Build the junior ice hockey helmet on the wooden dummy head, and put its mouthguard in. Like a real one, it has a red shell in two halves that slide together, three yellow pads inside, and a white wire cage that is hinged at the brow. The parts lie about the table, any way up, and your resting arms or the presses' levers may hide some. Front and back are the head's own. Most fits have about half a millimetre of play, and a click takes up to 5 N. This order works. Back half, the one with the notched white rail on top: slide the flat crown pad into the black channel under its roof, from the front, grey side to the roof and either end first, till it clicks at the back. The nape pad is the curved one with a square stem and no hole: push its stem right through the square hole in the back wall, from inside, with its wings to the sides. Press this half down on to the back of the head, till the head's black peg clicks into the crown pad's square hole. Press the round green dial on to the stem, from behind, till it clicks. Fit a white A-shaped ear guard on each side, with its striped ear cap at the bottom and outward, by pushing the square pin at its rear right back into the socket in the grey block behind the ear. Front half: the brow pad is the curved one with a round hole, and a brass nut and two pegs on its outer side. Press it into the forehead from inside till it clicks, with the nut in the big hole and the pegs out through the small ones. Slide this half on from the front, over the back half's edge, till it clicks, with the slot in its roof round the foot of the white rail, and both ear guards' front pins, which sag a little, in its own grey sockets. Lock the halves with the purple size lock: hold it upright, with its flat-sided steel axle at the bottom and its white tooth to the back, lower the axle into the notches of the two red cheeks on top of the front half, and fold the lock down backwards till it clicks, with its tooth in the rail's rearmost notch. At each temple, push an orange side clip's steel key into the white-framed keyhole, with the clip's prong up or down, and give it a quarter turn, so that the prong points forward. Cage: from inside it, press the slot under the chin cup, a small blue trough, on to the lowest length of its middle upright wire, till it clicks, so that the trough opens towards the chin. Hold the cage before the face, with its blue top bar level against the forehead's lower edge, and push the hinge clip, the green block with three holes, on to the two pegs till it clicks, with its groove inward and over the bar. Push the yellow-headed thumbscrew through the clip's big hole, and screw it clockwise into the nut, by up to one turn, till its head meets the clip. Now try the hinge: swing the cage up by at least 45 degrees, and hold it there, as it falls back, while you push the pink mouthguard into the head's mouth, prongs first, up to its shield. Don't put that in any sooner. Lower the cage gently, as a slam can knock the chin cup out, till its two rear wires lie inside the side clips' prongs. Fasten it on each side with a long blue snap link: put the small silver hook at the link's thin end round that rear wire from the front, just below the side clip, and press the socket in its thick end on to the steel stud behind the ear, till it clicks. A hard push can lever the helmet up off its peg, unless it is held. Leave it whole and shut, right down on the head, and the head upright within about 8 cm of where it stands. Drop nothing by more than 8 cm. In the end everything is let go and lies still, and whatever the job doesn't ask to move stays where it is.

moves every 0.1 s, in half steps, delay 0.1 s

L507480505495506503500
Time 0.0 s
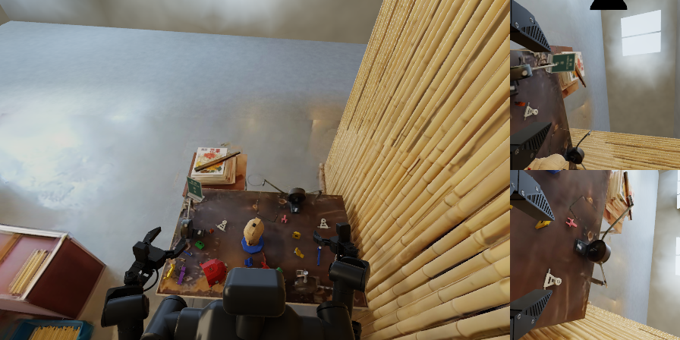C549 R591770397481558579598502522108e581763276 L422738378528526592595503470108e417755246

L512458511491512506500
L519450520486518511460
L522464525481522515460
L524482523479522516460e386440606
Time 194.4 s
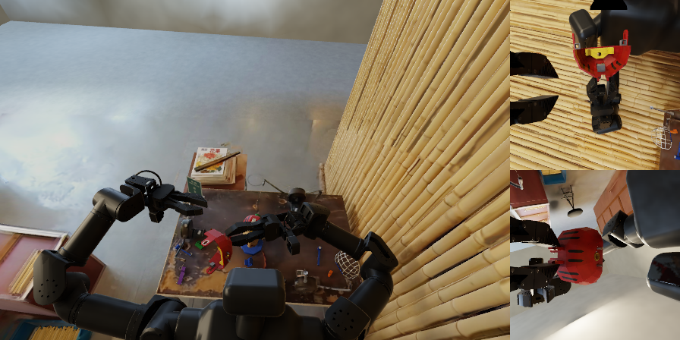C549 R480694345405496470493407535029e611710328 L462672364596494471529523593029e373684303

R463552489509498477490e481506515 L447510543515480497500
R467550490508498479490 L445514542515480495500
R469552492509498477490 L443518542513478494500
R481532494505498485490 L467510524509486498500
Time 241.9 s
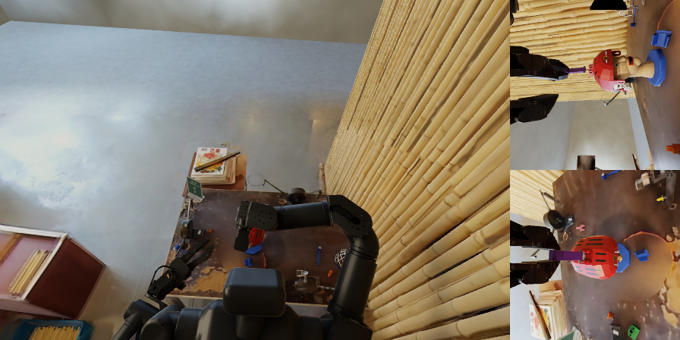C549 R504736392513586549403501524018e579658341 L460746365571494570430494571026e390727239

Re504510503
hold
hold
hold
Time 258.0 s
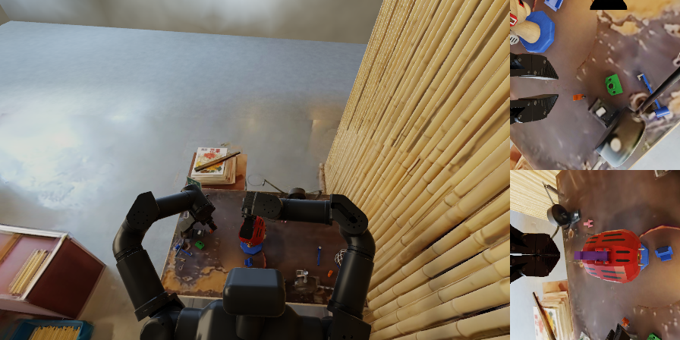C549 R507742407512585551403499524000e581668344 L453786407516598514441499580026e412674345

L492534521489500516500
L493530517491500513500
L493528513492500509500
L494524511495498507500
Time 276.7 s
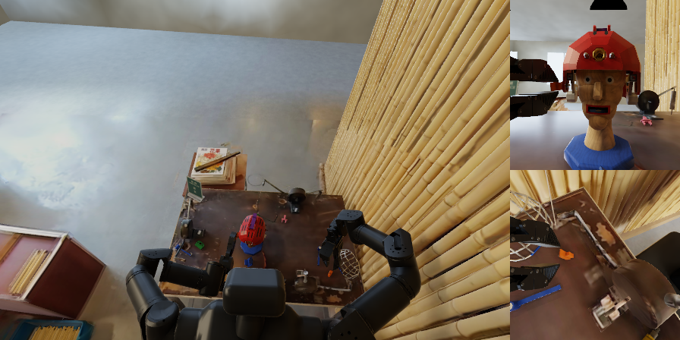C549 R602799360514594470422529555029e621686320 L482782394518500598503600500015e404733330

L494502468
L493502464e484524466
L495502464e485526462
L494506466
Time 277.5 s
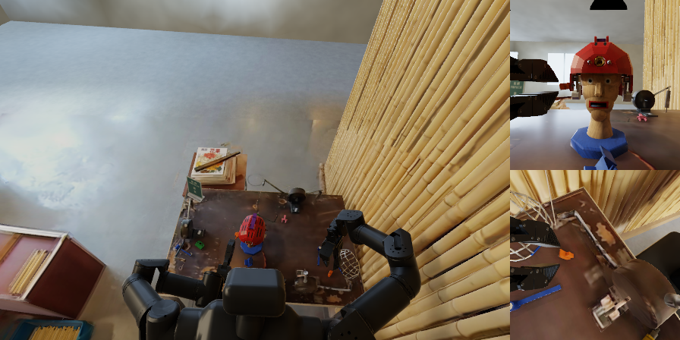C549 R602799360514594470422529555029e621686320 L480782384518500598503600500015e401738323

L497500485e489516471
L494506480
L498502487
L499500496
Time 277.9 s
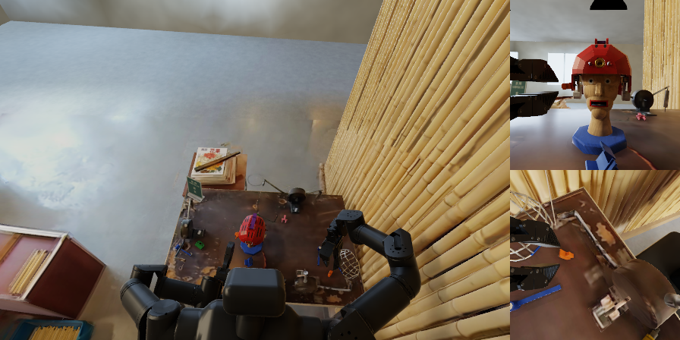C549 R602799360514594470422529555029e621687320 L479782381518500598503600499015e399740319

hold
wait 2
R498512489498496500505
R494524478498494500505
R491530472496494499500
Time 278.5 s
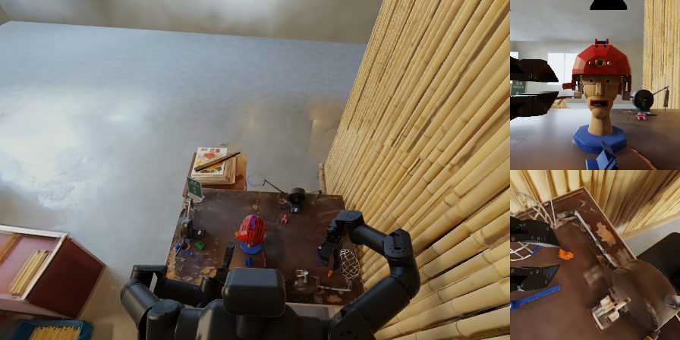C549 R601801359515594470421530554031e621687321 L479782381518500598503600499015e399740319

R493526472496494499500
R498518481
R500518488
R503518493
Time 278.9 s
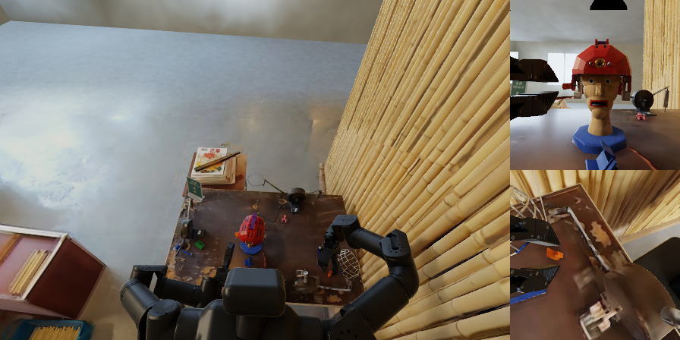C549 R600805355516594469419531550034e621688321 L479782381518500598503600499015e399740319

R503518493
R503516493
R503512494
R505512495
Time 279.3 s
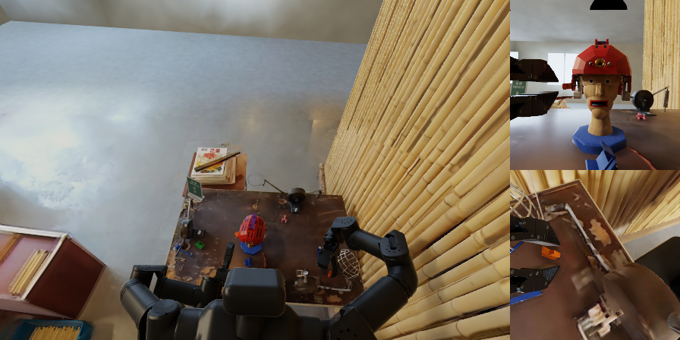C549 R600808354516594469419531550034e620690321 L479782381518500598503600499015e399740319

R505512495
R503510494
R503506496
R502504498
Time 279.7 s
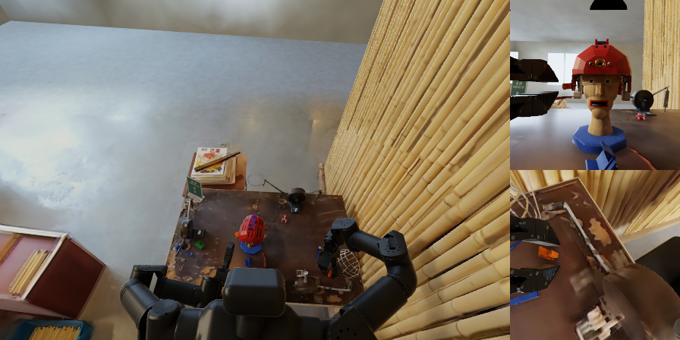C549 R601810353516594468419531550034e620690322 L479782381518500598503600499015e399740319

R502502498500500500466
R502500498500500500466
R502500498500500500476
R502502500500500500488
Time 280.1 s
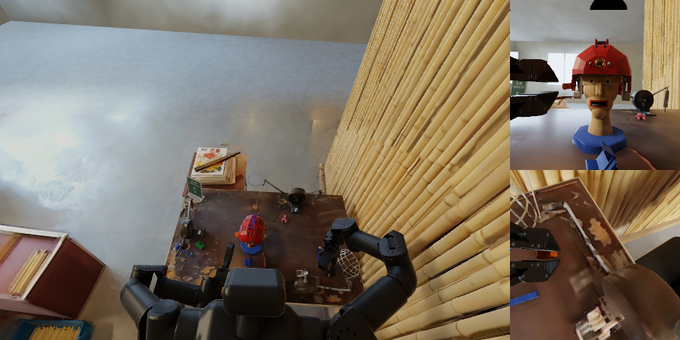C549 R601810353516594468419531550014e620690322 L479782381518500598503600499015e399740319

R502502500500500500487
R502502500500500500487
hold
hold
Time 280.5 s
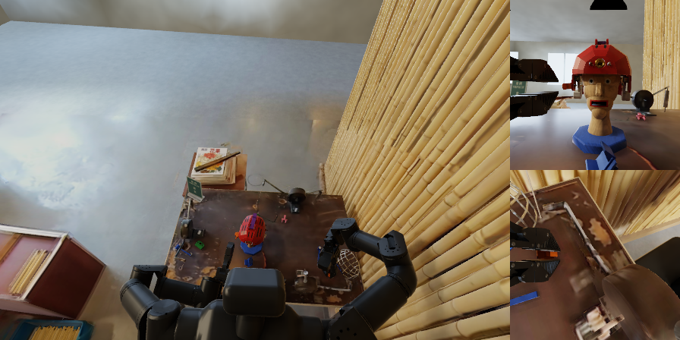C549 R601810353516594468419530550014e620690322 L479782381518500598503600499015e399740319

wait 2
R498488502
R493474503
R480450508
R473434515
R464442517498506508490
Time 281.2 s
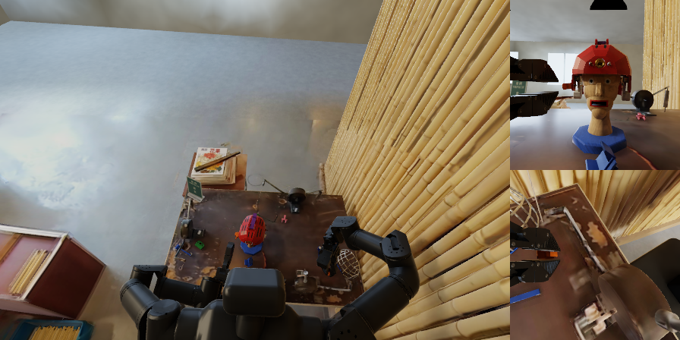C549 R599803354516593468419531550014e621688321 L479782381518500598503600499015e399740319

R462458515497512514490
R458468514494518519490
R448470516491522523490
R444478516491522525490
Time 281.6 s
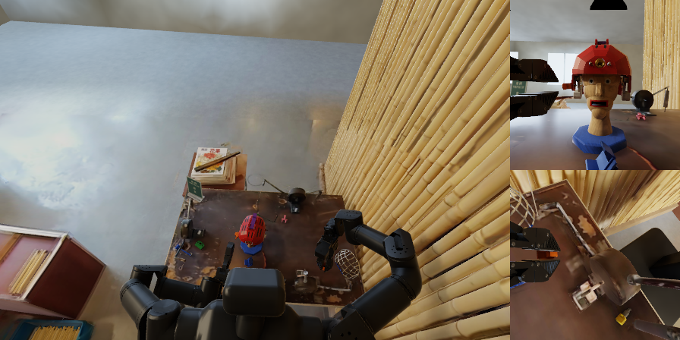C549 R590795356502593463421524557014e621686320 L479782381518500598503600499015e399740319

R442484515491522527490e497526504
R444490516491524525490e497532504
R442494513489524526490
R443496511489522526490
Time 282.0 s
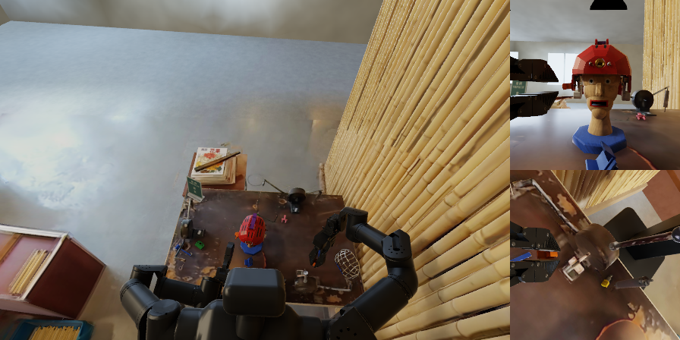C549 R577791360478588459429514569014e620690322 L479782381518500598503600499015e399740319

R444500514491522525490
R442502513491524525490
R442504513489524526490
R442506513489522526490
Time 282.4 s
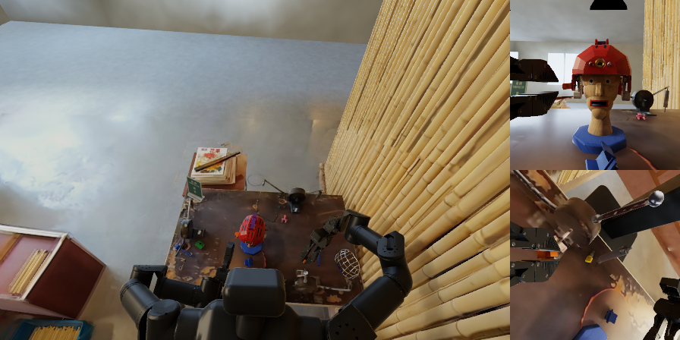C549 R565791363455579459439507579014e619696323 L479782381518500598503600499015e399740319

R442510513491522525490
R441512511491522525490e492548498
R441514511489522526490e491554496
R440518513488524528490
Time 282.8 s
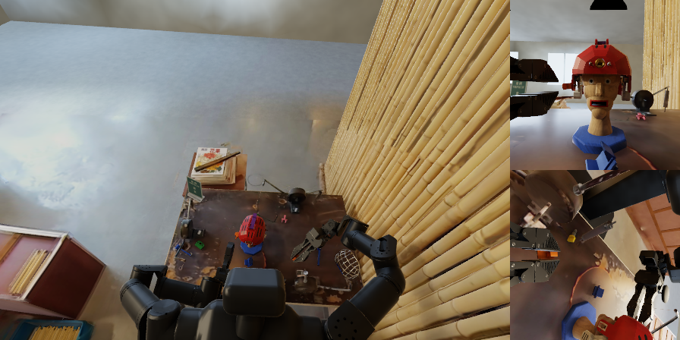C549 R553792366435566463452502588014e616704324 L479782381518500598503600499015e399740319

R441524511489524526490
R449530509490520522490
R460532505493514517490
R468528506495512513490
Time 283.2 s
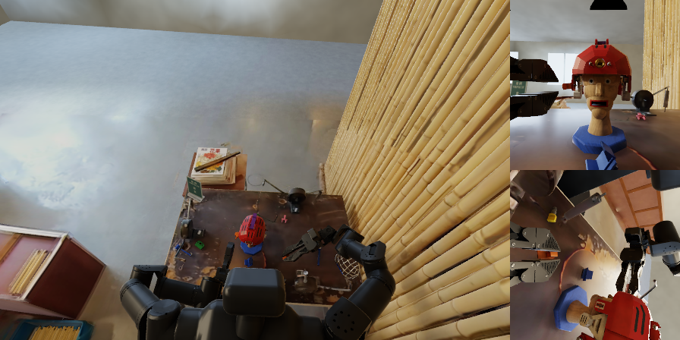C549 R542797368419551470466501594014e612715324 L479782381518500598503600499015e399740319

R475522505496510511490
R485520501497506506490
R496520499
R500516502
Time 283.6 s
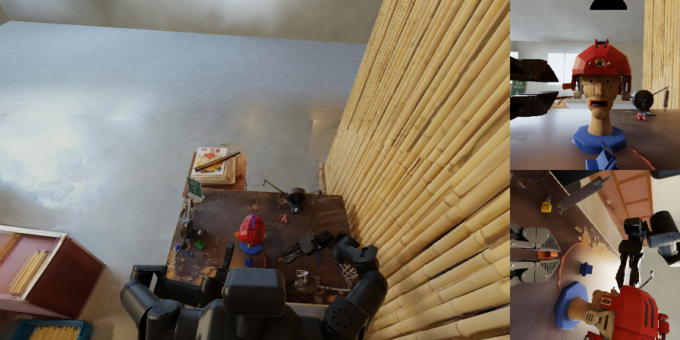C549 R538801369415545473471502596014e608721325 L479782381518500598503600499015e399740319

R498514502
R498514500
R500512500
R500512500
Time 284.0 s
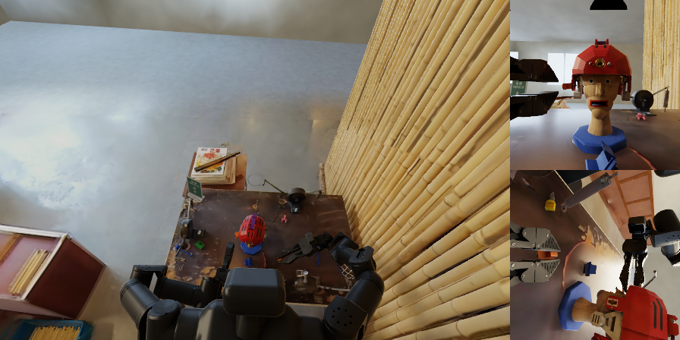C549 R538804369415545474471502596014e606724325 L479782381518500598503600499015e399740319

R498506502
hold
hold
hold
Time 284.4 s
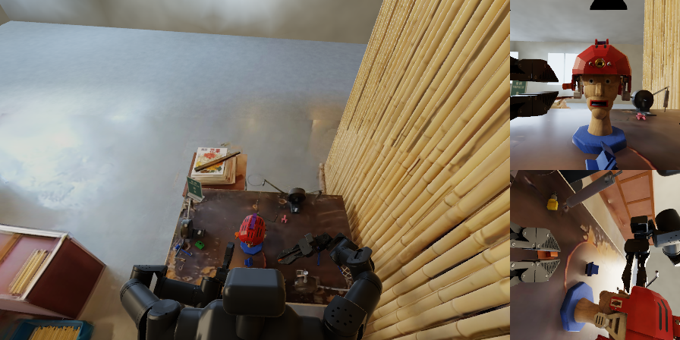C549 R538806369415545474471502596014e605726325 L479782381518500598503600499015e399740319

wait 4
R500504498504498501490
R500510498
R501514496
R500512498
R500506500
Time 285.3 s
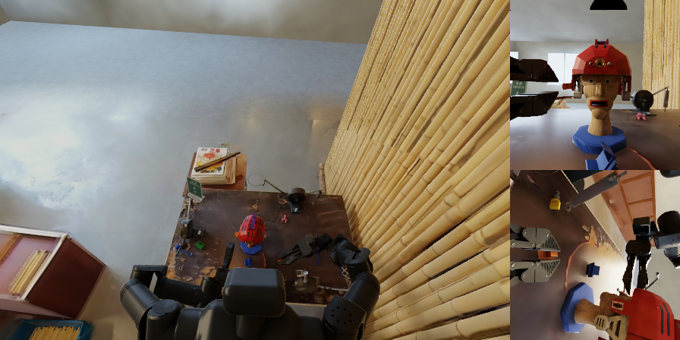C549 R538807369415545474470500596014e604727325 L479782381518500598503600499015e399740319

hold
R500502498500500500514
R500502498500500500509
R500502498500500500507
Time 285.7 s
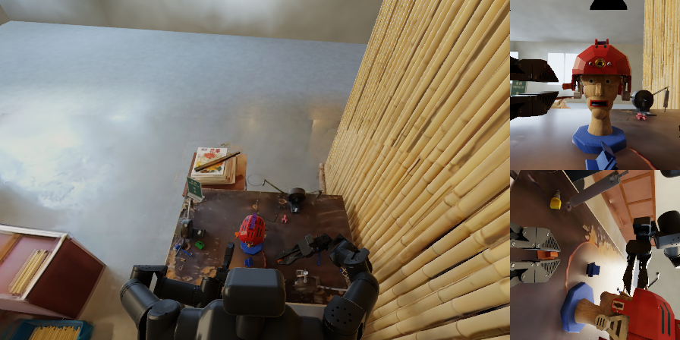C549 R538808369415545474470500596017e603728325 L479782381518500598503600499015e399740319

hold
hold
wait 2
R500502500505500487500
R502502500509500473500
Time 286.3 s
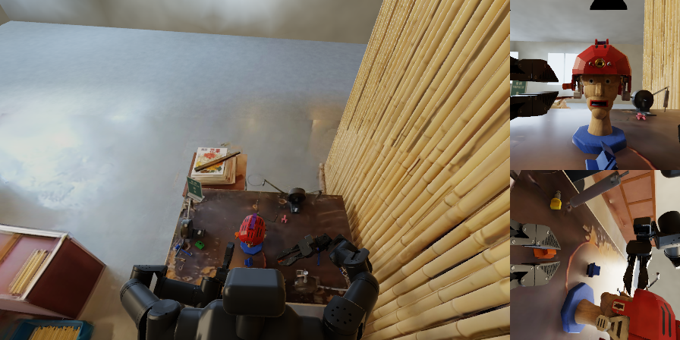C549 R538808369416547474471500596021e604726325 L479782381518500598503600499015e399740319

R506492503510498469500
R504492503510498469500
R502492502510498469500
R502492500510500469500
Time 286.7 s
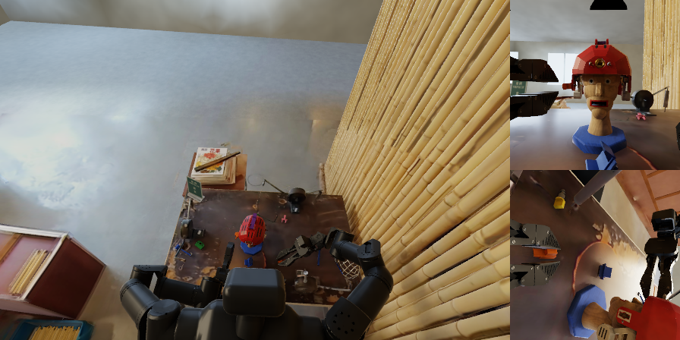C549 R538810369428566478470500596021e612712326 L479782381518500598503600499015e399740319

R502494500510500469500
R500494500510498469500
R500492502512498470500e511462498
R500492500512498470500e506468499
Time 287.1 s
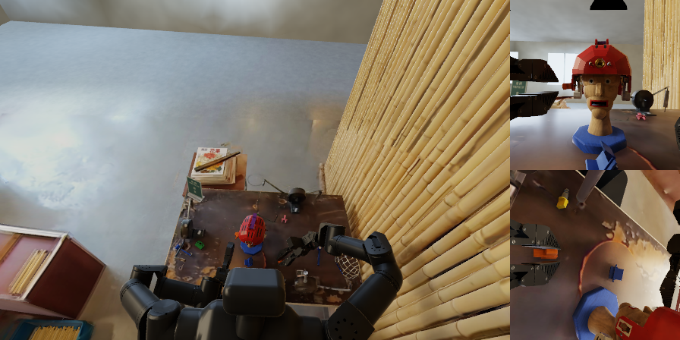C549 R539810369446582483470500596021e615700327 L479782381518500598503600499015e399740319

R496492501510500469500
R494492501510500469500
R494494499510498469500
R498496498510498469500
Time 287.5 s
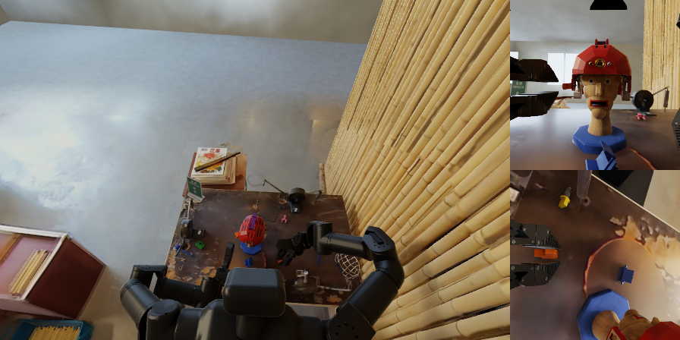C549 R540810370466594490471500596021e613694330 L479782381518500598503600499015e399740319

R496496497510498469500
R498496498510498469500
R496496497510496469500e450494537
R496494499510498469500e444500538
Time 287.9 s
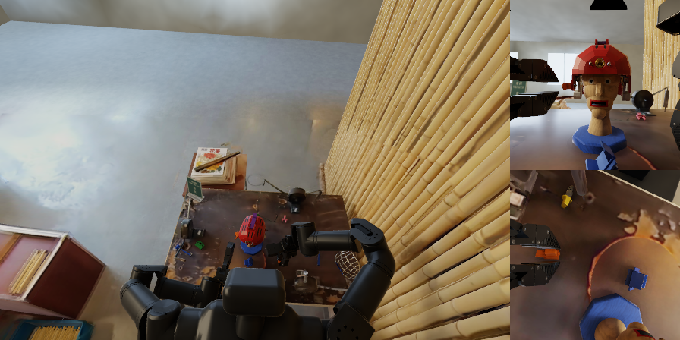C549 R541810370489599497471500596021e604690337 L479782381518500598503600499016e399740319

R493496497510498469500
R493498497508498469500
R493498497508498469500
R494498499510498469500
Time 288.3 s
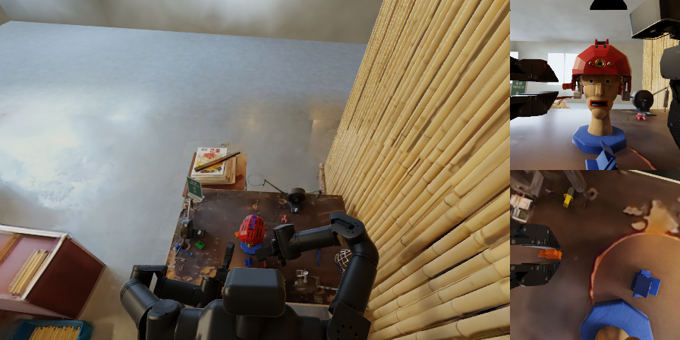C549 R541809370512599504471500596021e592690344 L479782381518500598503600499016e399740319

R494500497505498483500
R493502495
hold
hold
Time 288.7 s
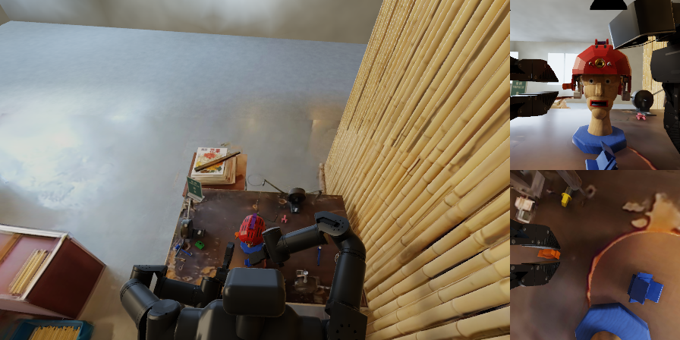C549 R540809370522597508470499595021e582692347 L479782381518500598503600499016e399740319

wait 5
R499500504
R499500506
R498500508
R498500508
R501500506500500500479
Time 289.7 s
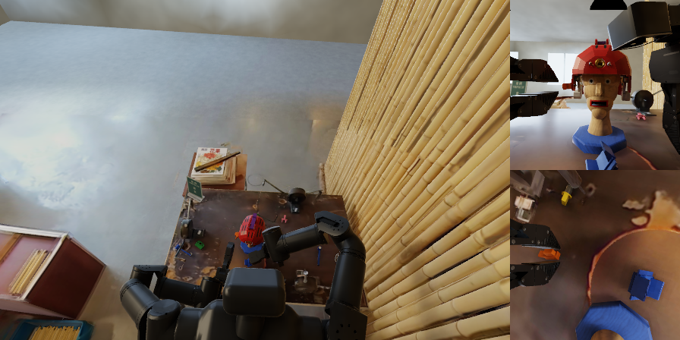C549 R540809371522597507470500595021e582692347 L479782381518500598503600499016e399740319

R500500502500500500479
R502500500500500498482
R502500500500500498482
R498500500500500500482
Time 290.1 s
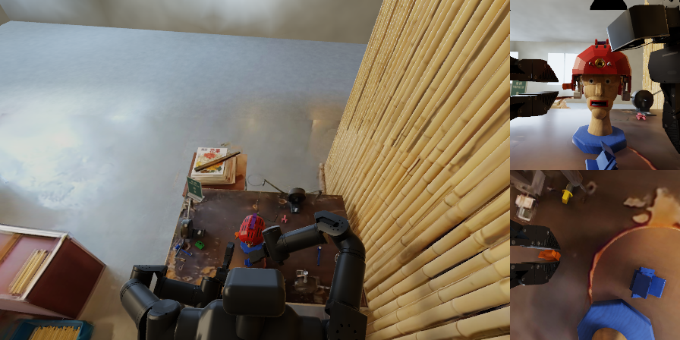C549 R541809371523597508470499595019e583691347 L479782381518500598503600499016e399740319

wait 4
R500496500490498510490
R502490500477496522490
R511488506475498526490
R514488511477500524490
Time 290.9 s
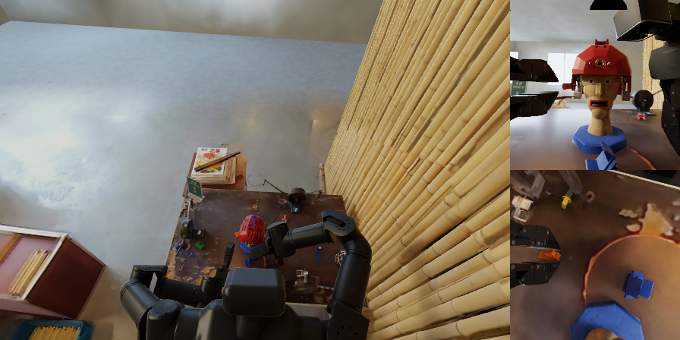C549 R539808370512599497467507594019e588689345 L479782381518500598503600499016e399740319

R513492509475500524490
R511496508475500524490
R511498508475500524490
R509500504475498526490
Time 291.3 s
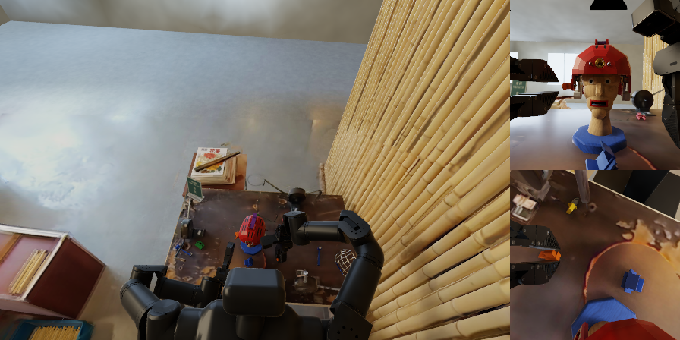C549 R540806371494597478464518591019e597689341 L479782381518500598503600499016e399740319

R509502508475500526490e519548487
R509504506475500524490
R505506505475500526490
R505506505473498525490
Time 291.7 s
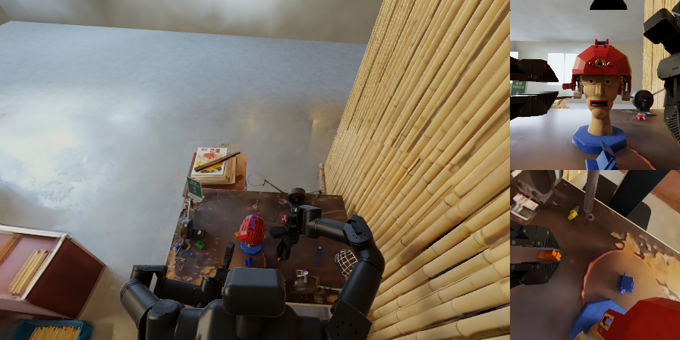C549 R540806371477588460458528586019e599698339 L479782381518500598503600499016e399740319

R505512505473498525490
R502514502475500526490
R502514502485502513490
R500510502
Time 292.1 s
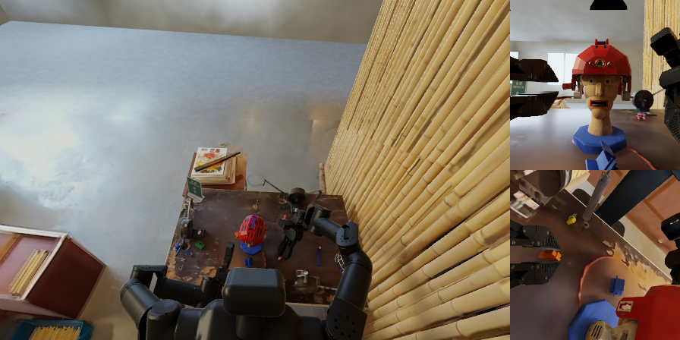C549 R541807372463574444451535580019e593711340 L479782381518500598503600499016e399740319

hold
hold
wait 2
R500504500
R500506500
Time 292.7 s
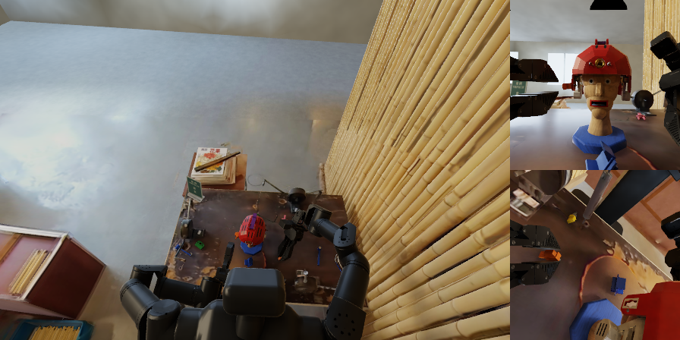C549 R541807372462574444451536580019e592713340 L479782381518500598503600499016e399740319

R500508498
R500506498
R500504500
R500504500
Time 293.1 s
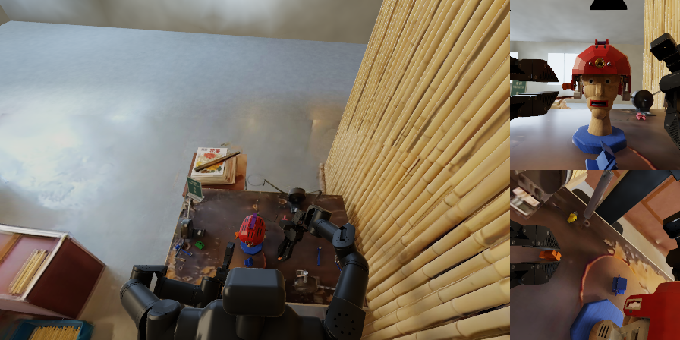C549 R541808372462574444451536579019e591714340 L479782381518500598503600499016e399740319

R500500500
hold
hold
hold
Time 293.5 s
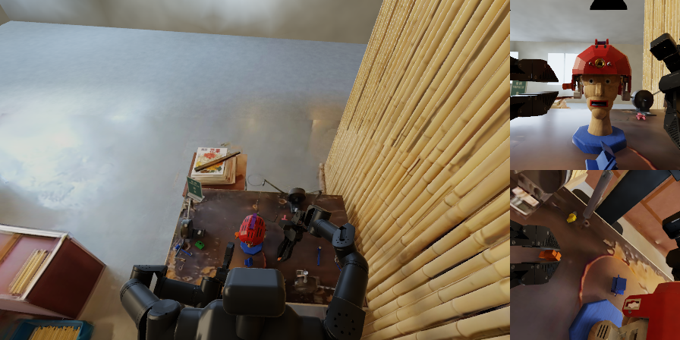C549 R541808371462573444451536579019e591714340 L479782381518500598503600499016e399740319

R502500502500500500514
R502500502500500500513
R500500500500500500511
R498500498500500500505
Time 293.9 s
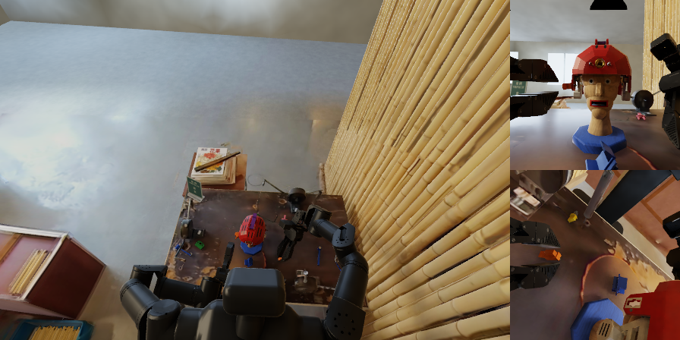C549 R541808372462574444451536579028e591714340 L479782381518500598503600499016e399740319

hold
hold
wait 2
R502500502
R506490509
